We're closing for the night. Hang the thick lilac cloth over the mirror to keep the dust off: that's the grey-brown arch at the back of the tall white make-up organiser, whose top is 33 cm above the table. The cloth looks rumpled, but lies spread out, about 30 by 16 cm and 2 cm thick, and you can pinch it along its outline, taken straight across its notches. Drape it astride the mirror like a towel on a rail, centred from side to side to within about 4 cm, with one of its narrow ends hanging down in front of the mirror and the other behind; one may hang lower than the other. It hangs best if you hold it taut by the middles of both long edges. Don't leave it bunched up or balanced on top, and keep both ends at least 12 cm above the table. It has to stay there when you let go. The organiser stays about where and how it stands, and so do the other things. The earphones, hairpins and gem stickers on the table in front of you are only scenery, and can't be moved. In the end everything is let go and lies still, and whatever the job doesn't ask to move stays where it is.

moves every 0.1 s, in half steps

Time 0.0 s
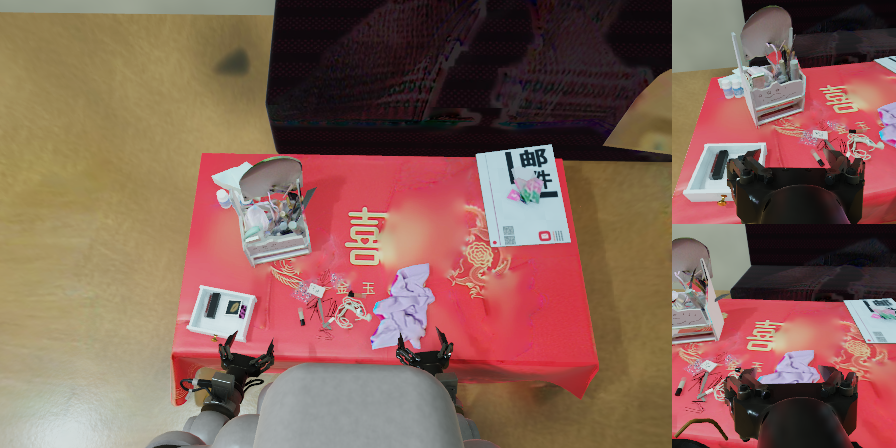C567 R545807312491556583600501510088e568734166 L445810311517560578598501478089e409732171

R504506505498502501500 L519502508499500498500
R509512511498504504500 L537504516497502497500
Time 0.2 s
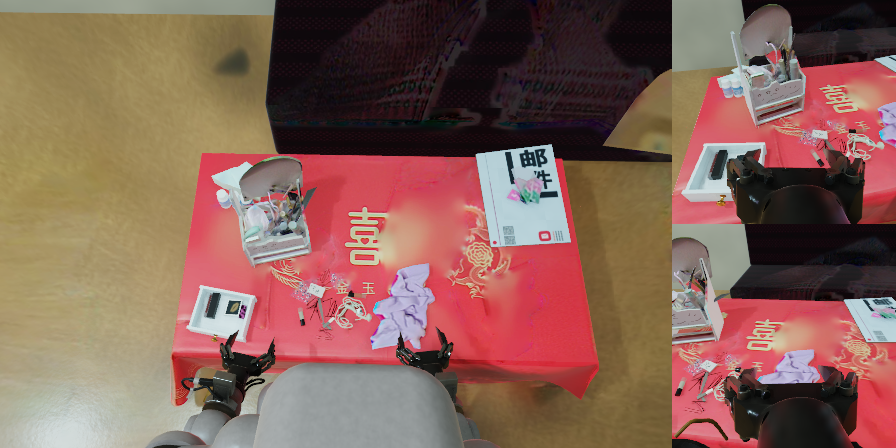C567 R545808312492556582600502509088e568734167 L446811312518561578597500478089e410733171

R514520520496506508492 L567504528495504494492
R517528524495508509492e512526527 L580506535492504494492
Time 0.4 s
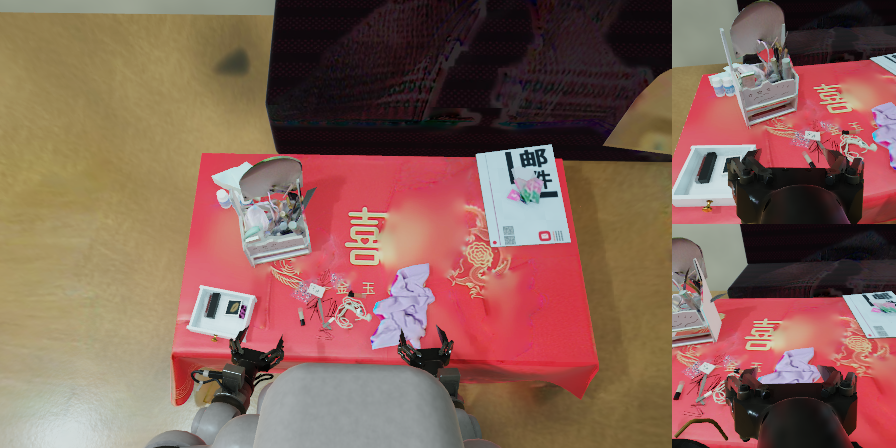C567 R546810314492557582600506506084e567737168 L453812314520563576597498477085e412738175

R521532529495508509488e514530533 L598504544491504489488e510568562
R521536529492508509493 L605506549493506488492e507570572
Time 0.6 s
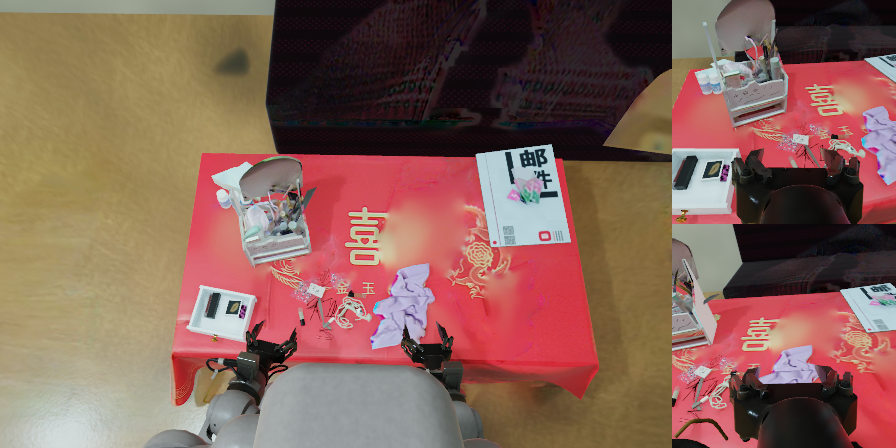C567 R548813317492558581599509503077e568740172 L462812318523564573597493476079e414745180

R521536529493510511489 L609508548492508491489
R521534532495510512492 L608512546491506489492
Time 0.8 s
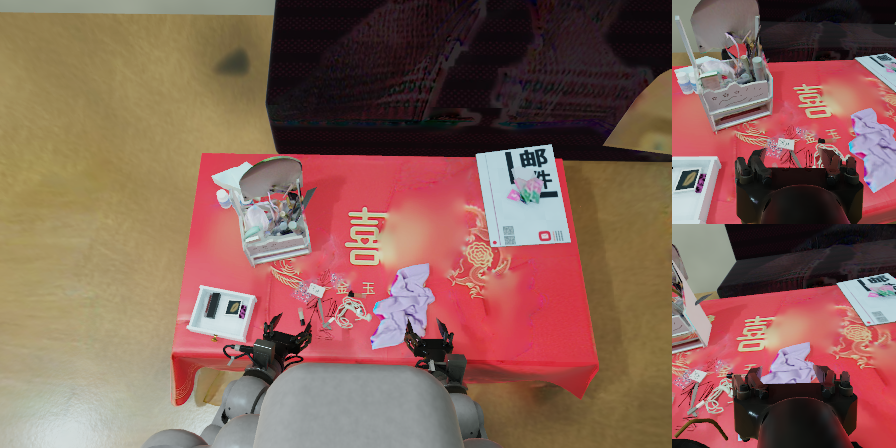C567 R550816320492560580599514499072e568743175 L472814323526566571596490474073e416751188

R521538529492510512489e509530536 L611512546491506489488e527562584
R524536532493510511492e515528540 L605516546491506489491e520556590
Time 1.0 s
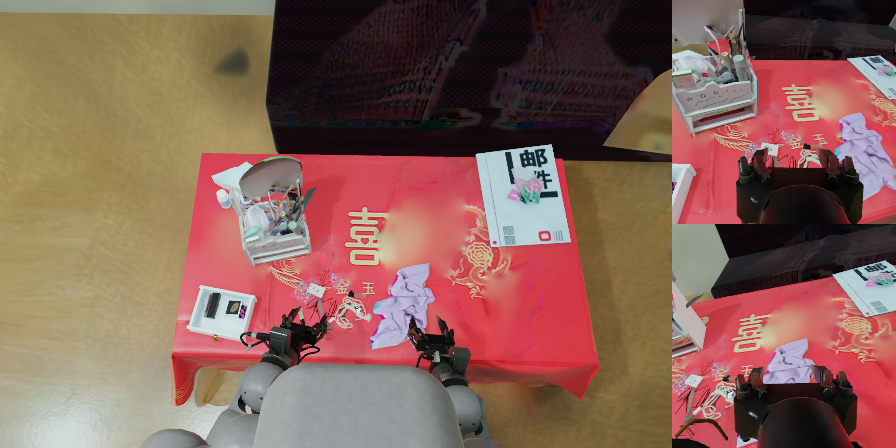C567 R552820323492561578598519495065e568746178 L482815327530567568595485473066e420757195

R523538531493510511488 L606518545492508491488
R521542529492510512492 L604524544490506490491
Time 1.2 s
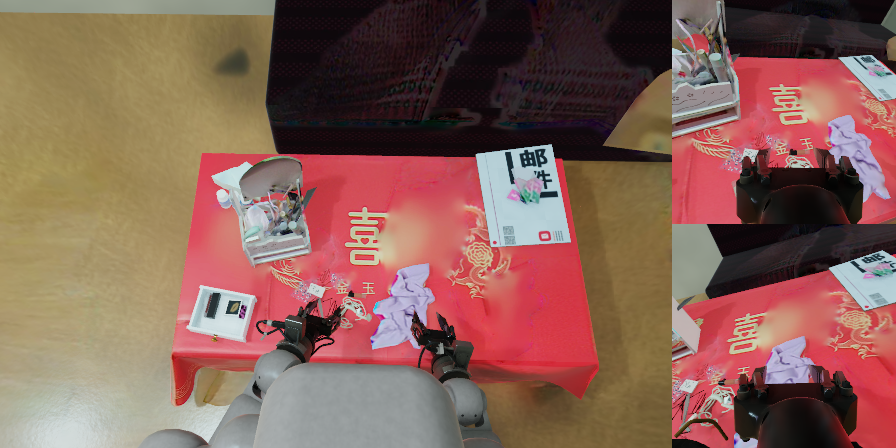C567 R554824326492563577597523492059e568749182 L492817332533568565594481472060e424762203

R521542529492512512488 L605530543488506489487e538540590
R521542529493512514491e513522541 L601534544488506489491e526534598
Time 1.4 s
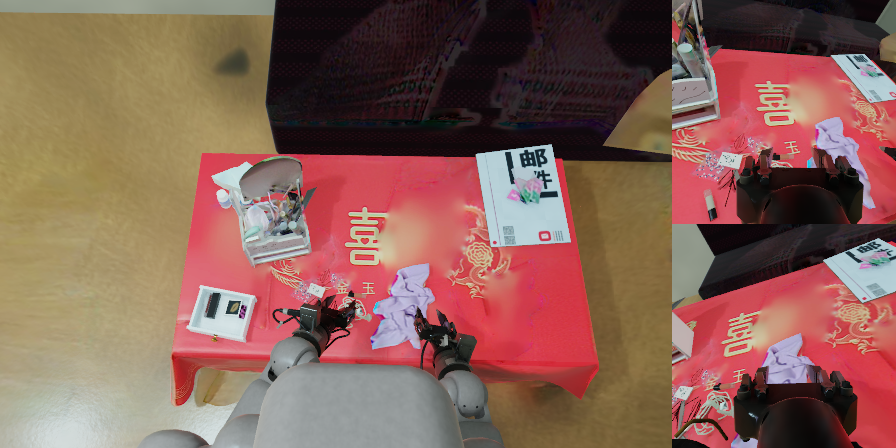C567 R555828329492565576595527487052e567752186 L503820336538569561593475471053e428766212

R520544528491512515494e521520542 L595542544490508490494
R524544527492510512500 L595548541488508489500
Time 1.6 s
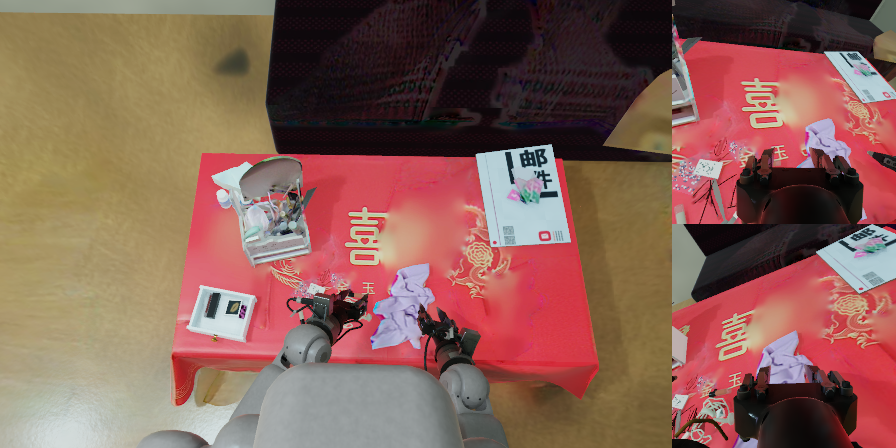C567 R557832332492566574593532482049e569754190 L512824340542570558591471470049e432768220

R519546526491512515500 L590560535488508489500
R519548523490512516500 L585568534487506490500e517510597
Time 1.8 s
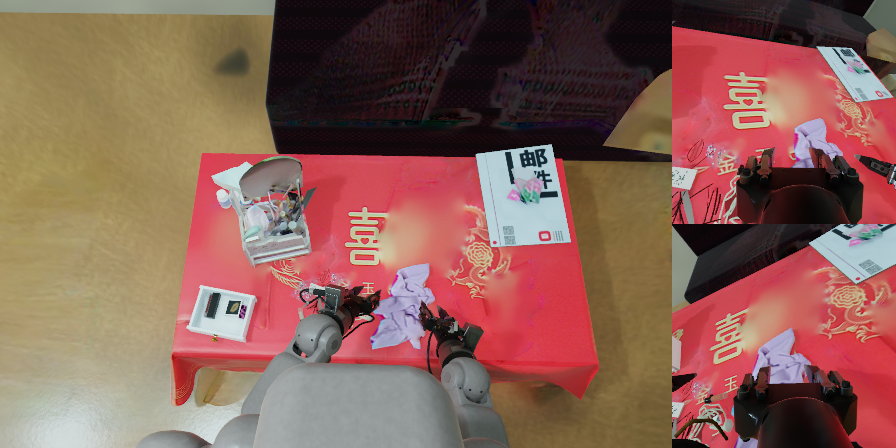C567 R559836334491568572590536477049e568756194 L521830344546570554589465470049e436770228

R516544520490512513500e516514539 L568572527487506490500e501504595
R515538516493510511500e525508534 L550570526491508495500
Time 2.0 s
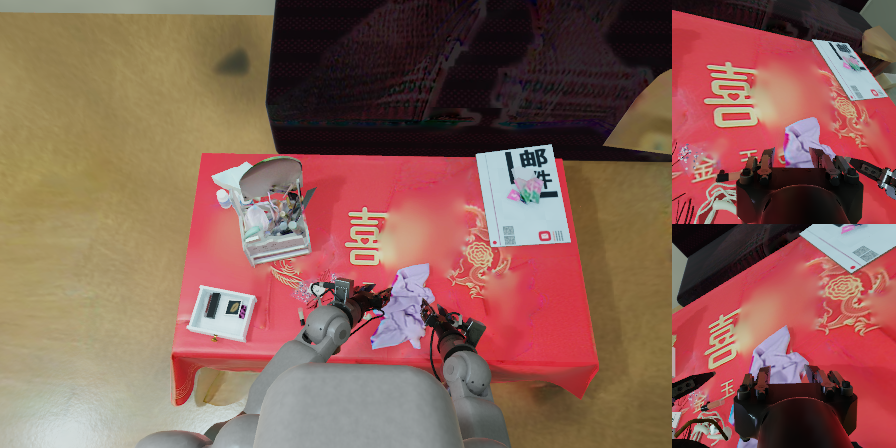C567 R560840336490570571587540472049e569758197 L528836347550571550587461469049e437770237

R510530510495506507500 L530564514492506496500
R507526505495506507500 L526548507493504495500e493496552
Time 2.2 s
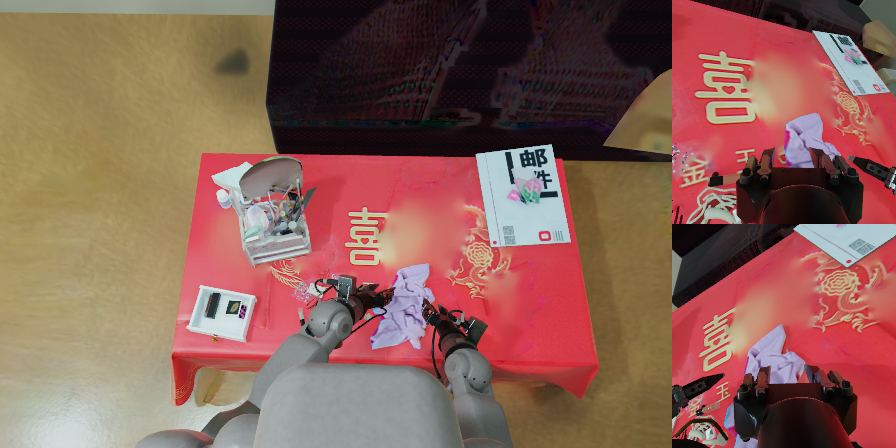C567 R561843337490571570586542470049e570758199 L531842348552571547585458469049e437770242

R501514504498504504500 L515526503e486496537
R504506502e515498506 L498514501
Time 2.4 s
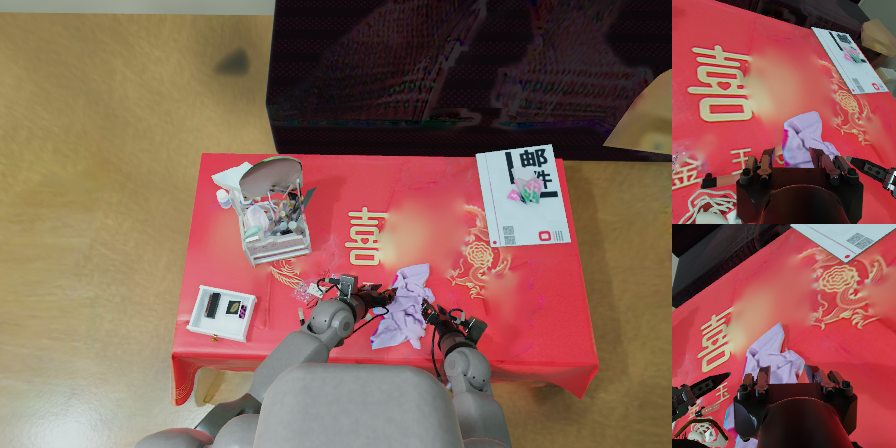C567 R561844337490571570585543469049e570759200 L532844349553571546585457469049e436770245

R503500500e517496504 L499504498
hold
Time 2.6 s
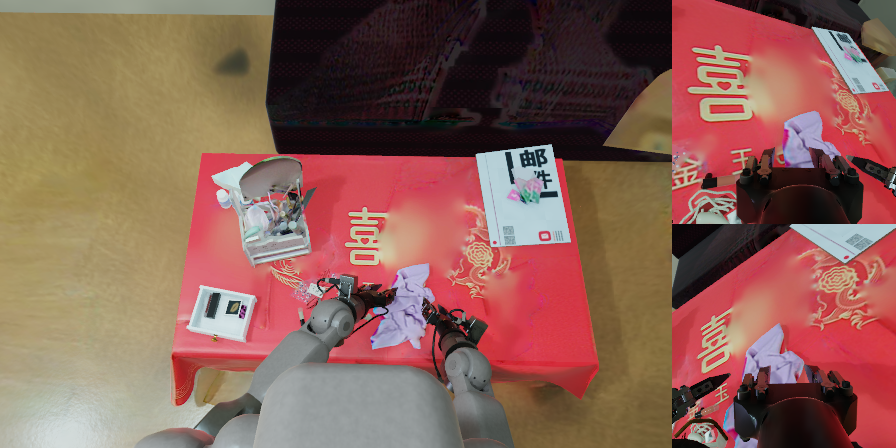C567 R561844337490571570585543469049e571758200 L532844349553571546585457469049e436770245

hold
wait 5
R504526499 L503528497
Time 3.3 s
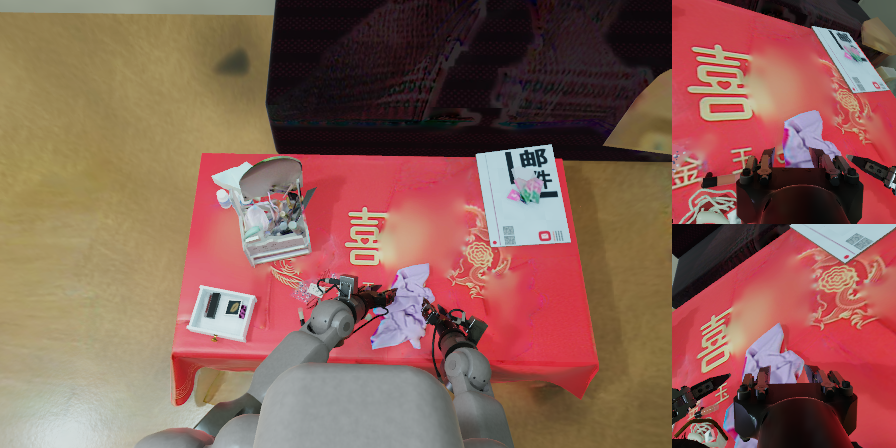C567 R561845338490571570585543469049e571758201 L532845349553571547585457469049e436770246

R509554495 L506556495
R508558491 L505560491
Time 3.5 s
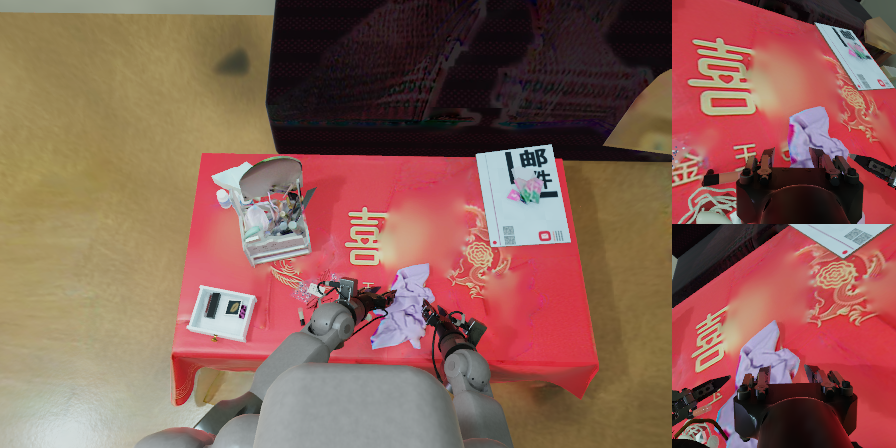C567 R562850337490571570585543469049e571759202 L532850348553571547585457469049e436770247

R502546493 L506544492e486494537
R499526498 L504522499e477492542
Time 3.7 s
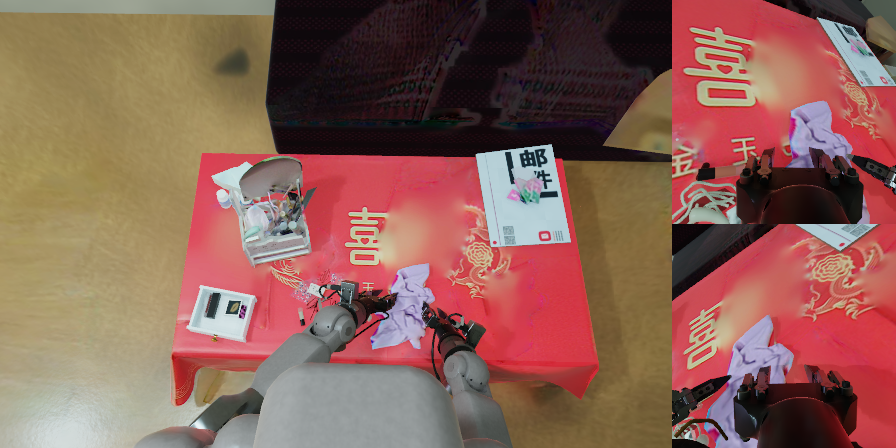C567 R563853337490571570585542469049e571759203 L533854348553571546585456469049e436769250

R499516498 L498516501
R500510500498500501460 L500510500500502503460
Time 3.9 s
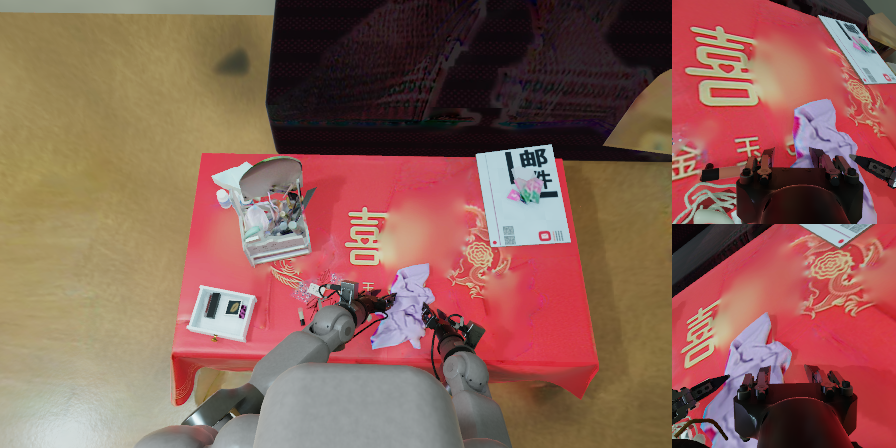C567 R563855337490571570585542469044e571760204 L532855348553571546585458469044e434769252

R497510500498500501460e511498507 L503508497498500501460
R497510497500500500462e509498505 L503508497498500501461e485494525
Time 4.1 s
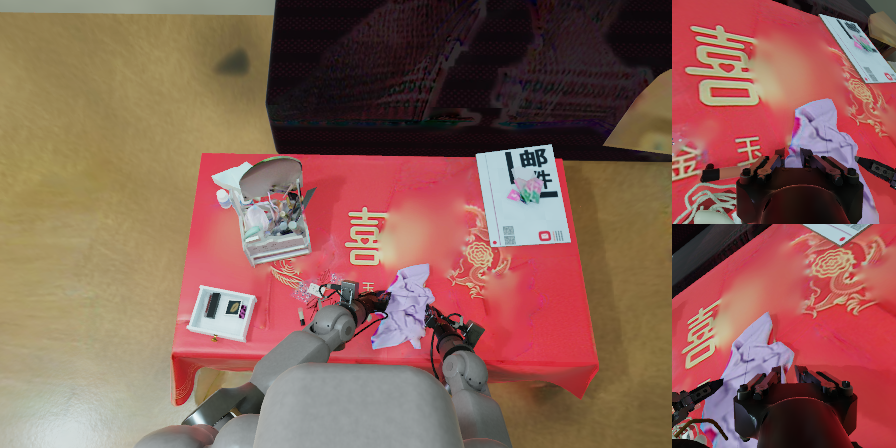C567 R563855337490571570585543468015e572760204 L532856348552571546585457470017e434768253

R502512496499500498481 L503510497500500500480e479492531
R495510497497500500491 L502508496501504502488
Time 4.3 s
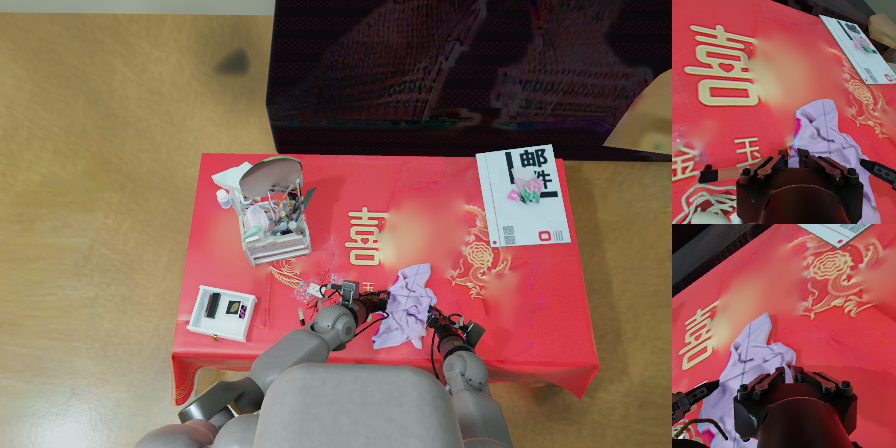C567 R563855338491571570585542468010e572760205 L533856349553571547585458469013e432768256

R493508495498500501491 L501506494498502501488
R494508492498500501491 L499506493498500501488
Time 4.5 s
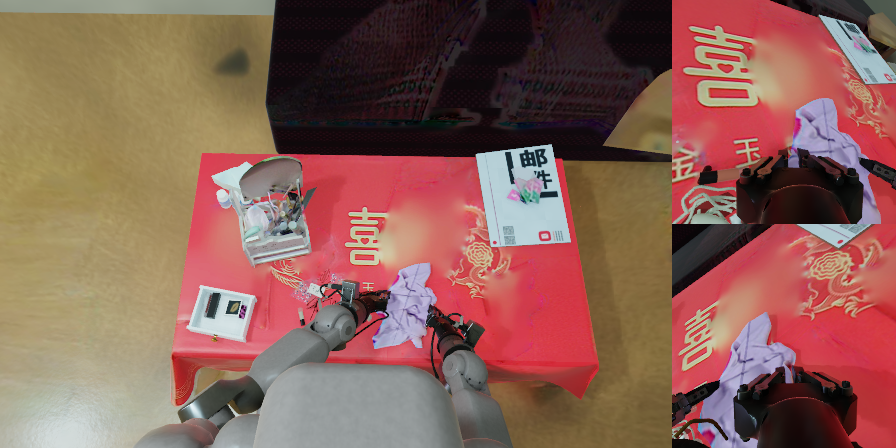C567 R563855338491571570585542468010e572760205 L533856349553571547585458469013e432767257

R494508492 L499506493e492498506
R496486493 L498484494e482496507
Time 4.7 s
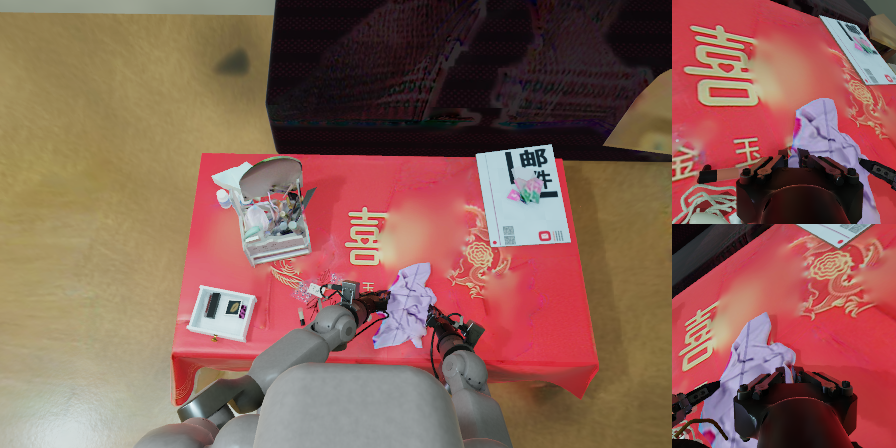C567 R563855338491571570585542468010e572760205 L533856348552571547585458469013e431767257

R496464493 L498462494
R500422497 L502420499
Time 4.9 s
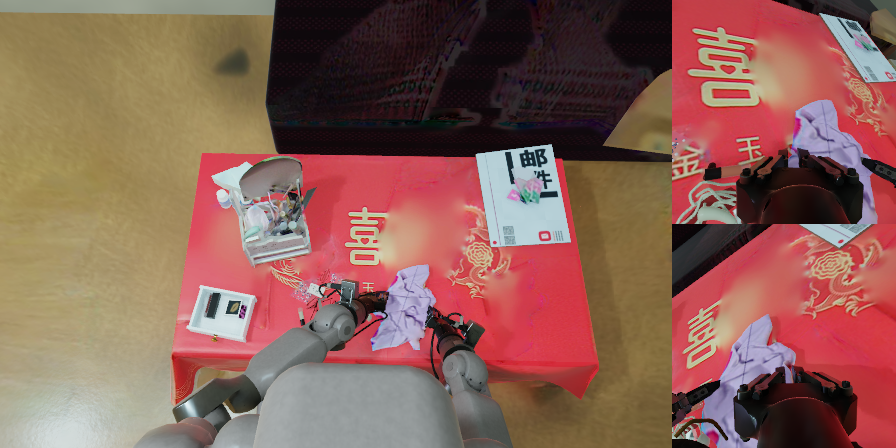C567 R562851336491572569585542467010e573759202 L532852347551573545586459469013e428767257

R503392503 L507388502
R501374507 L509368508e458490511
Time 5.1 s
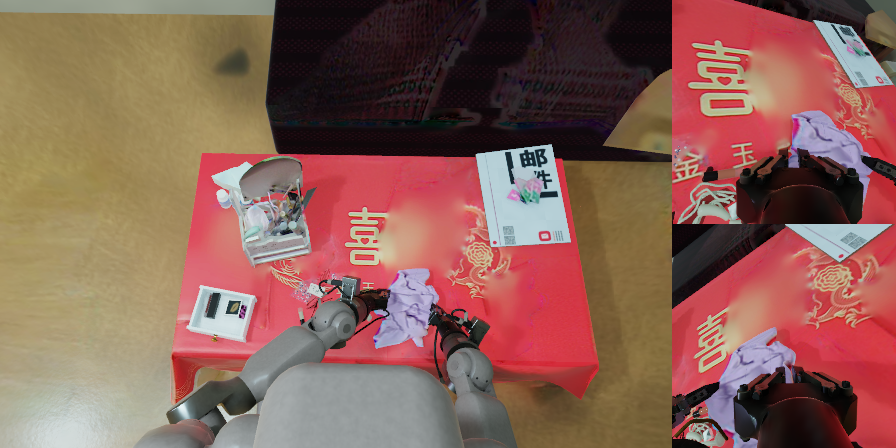C567 R563841336491572568584542467010e574757199 L532842347551573545586459470012e425767256

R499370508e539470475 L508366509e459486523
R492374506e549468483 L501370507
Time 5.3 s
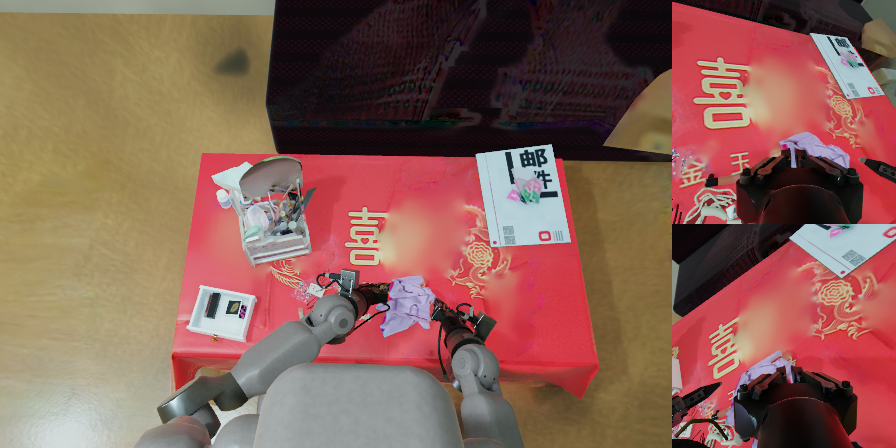C567 R563829336491572569584542466004e577754197 L531830347551573546586459470003e422765258

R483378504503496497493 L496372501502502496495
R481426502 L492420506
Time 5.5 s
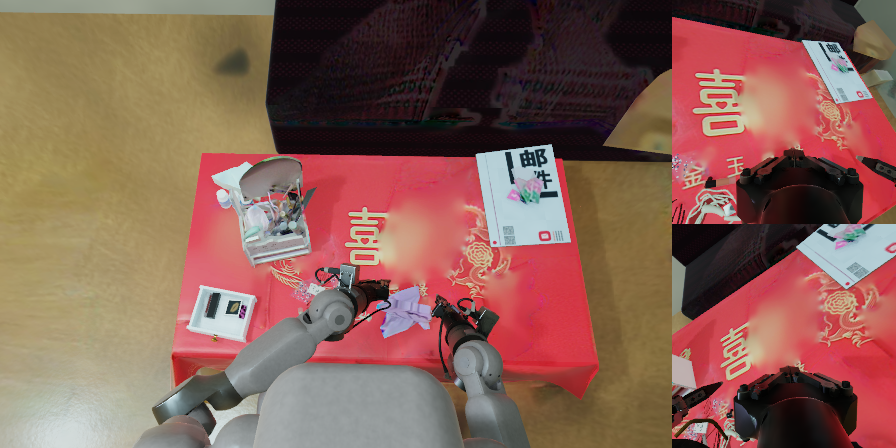C567 R561819337491572569585542468000e580752196 L531820347552573545585458469000e420765259

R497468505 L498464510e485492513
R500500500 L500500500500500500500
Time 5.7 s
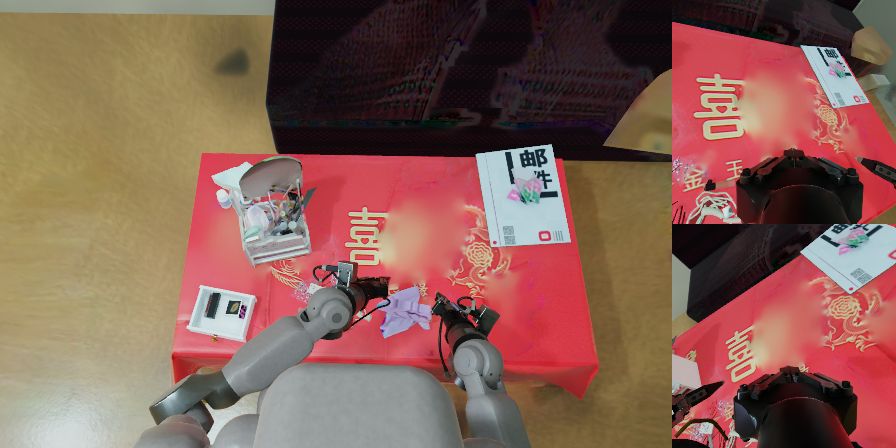C567 R560817337490571569585542468000e580752196 L530818348552572546585458469000e419764259

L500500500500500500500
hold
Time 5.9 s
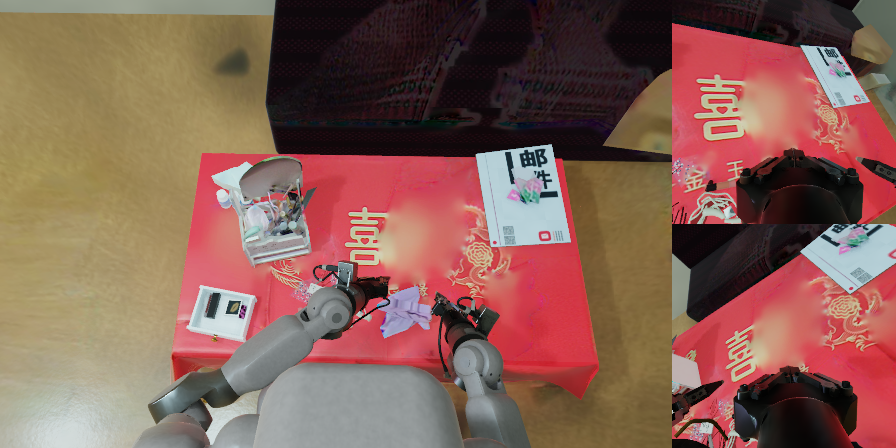C567 R560817337490571569585542468000e580752196 L530818348552572545585458469000e418764260

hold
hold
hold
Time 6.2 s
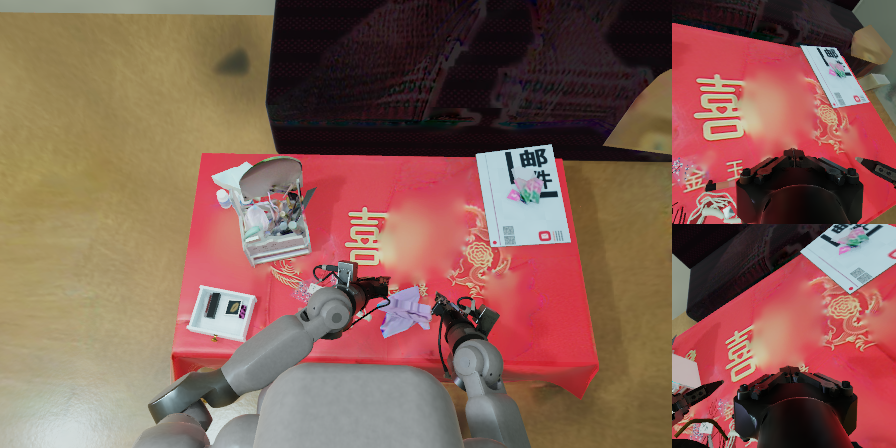C567 R560817337490571569585542468000e580752196 L530818348552572545585458469000e418764260

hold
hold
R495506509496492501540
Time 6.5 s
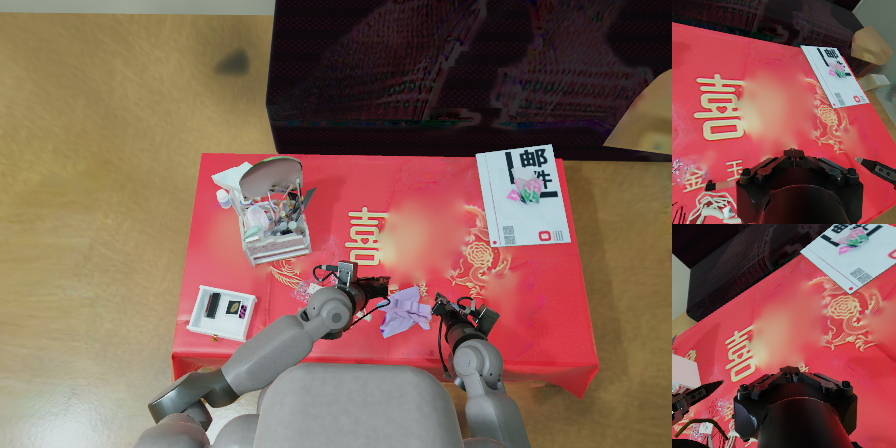C567 R560817337490572569585542469003e580752197 L530818348552572545585458469000e418764260

R489514522490486503540
R485522533484478503540e570492579
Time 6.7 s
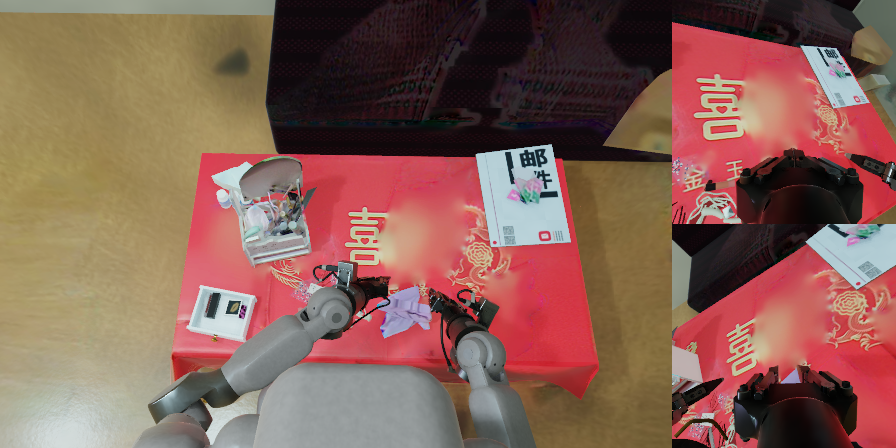C567 R558819339484575564586542472032e584753202 L530818348552572545585458469000e418764260

R482530535481472502522e584482596
R494534531482470500509
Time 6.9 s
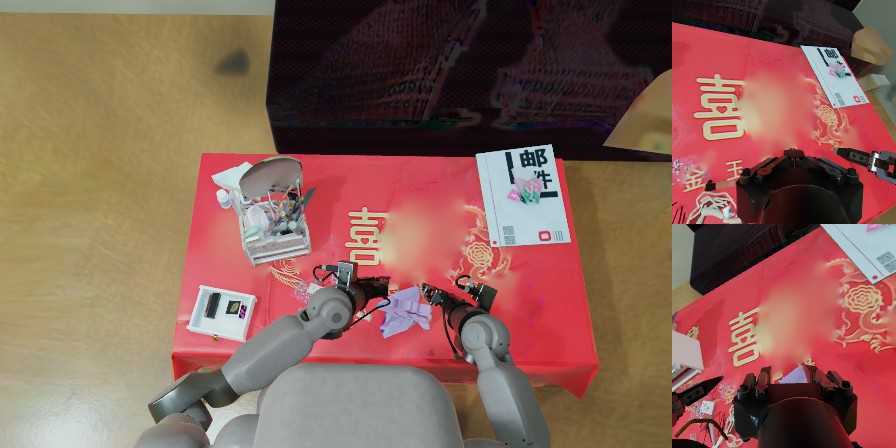C567 R556822342477579557589541479046e593750212 L530818348552572545585458469000e418764260

R489536527480470504500
R494540521480470504500e601426624
